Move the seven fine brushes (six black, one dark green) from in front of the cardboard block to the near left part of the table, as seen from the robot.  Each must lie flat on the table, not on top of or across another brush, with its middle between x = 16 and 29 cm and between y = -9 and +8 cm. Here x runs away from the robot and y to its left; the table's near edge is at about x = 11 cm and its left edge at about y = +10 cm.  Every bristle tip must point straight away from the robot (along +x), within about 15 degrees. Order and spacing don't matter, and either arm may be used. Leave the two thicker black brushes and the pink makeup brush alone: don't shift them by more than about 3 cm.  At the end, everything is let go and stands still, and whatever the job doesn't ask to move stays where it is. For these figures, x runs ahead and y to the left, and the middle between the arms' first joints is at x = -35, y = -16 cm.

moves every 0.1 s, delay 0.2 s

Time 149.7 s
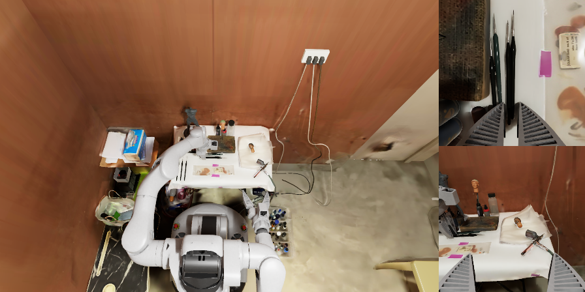C558 R553809368500538593600504498119e530764208 L482845440506599511500511401020e453721358

hold
hold
hold
hold
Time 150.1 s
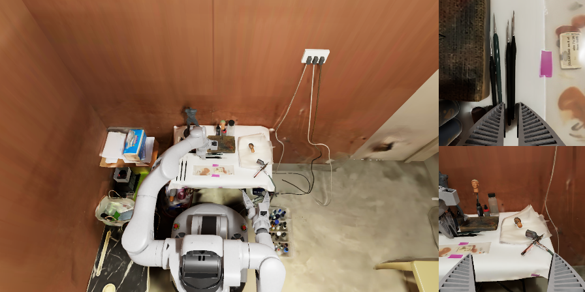C558 R553809368500538593600504498119e530764208 L482845441506599511500511401020e453721358

hold
L500501500500501500496
L500502500
L500502500500500500494
L499502501
L499502502500500500494
L499502502501500500495
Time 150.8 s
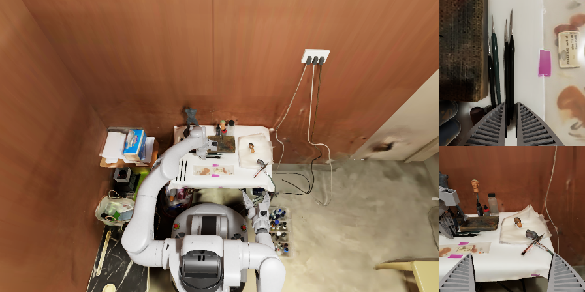C558 R553809368500538593600504498119e530764208 L482846440506599510499510401015e453722358

L500501501501500500495
L500501501500499500495
L500500501500499500495
L500500500500500500495
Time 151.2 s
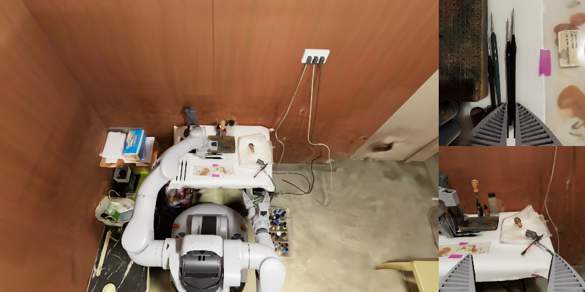C558 R553809368500538593600504498119e530764208 L481846440506599511499511401009e453722358

L500500500500500500507
L500494500
L500488500
L499480497
